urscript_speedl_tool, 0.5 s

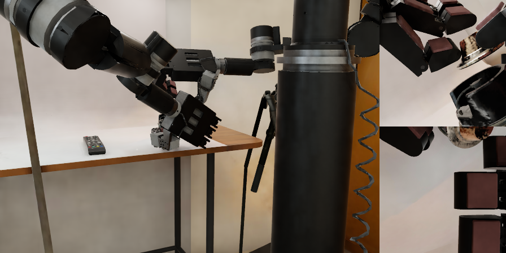R -60 135 1135, -46 70 -54, -84 -14 53, 13, tips -21 93 160, -26 125 153, -40 121 108, -37 140 84. L -64 203 1120, -33 83 45, -51 24 -82, 58, tips -25 -97 159, -21 -161 173, -31 -178 145, -29 -195 116. Camera 267, 0 17 98, 100 0 0

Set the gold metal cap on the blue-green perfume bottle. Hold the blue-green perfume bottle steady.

speedl(in_tool([-0.006, -0.004, 0.008, 0.00, -0.01, 0.00]), a=5) # right
rq_move(231) # right
set_thumb([0.002, 0.000, 0.002]) # right
set_index([0.000, 0.000, 0.000]) # right
set_middle([0.000, 0.000, 0.000]) # right
set_ring([0.000, 0.000, 0.000]) # right
speedl(in_tool([0.000, 0.000, 0.000, 0.00, 0.00, 0.00]), a=5) # left
rq_move(136) # left
set_thumb([0.000, 0.000, 0.000]) # left
set_index([0.000, 0.000, 0.000]) # left
set_middle([0.000, 0.000, 0.000]) # left
set_ring([0.000, 0.000, 0.000]) # left
